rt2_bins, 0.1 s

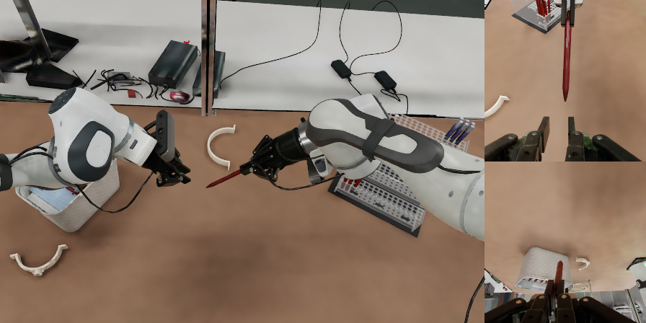R 505 -101 319, -3 73 -68, -100 -1 2, 8. L 505 53 287, 3 -62 -78, -100 -7 2, 25. Camera -10 -6 1097, 57 -9 -82, -3 -100 9

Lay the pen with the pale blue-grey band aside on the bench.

0 130 119 129 122 130 125 254 129 132 127 131 130 131 182
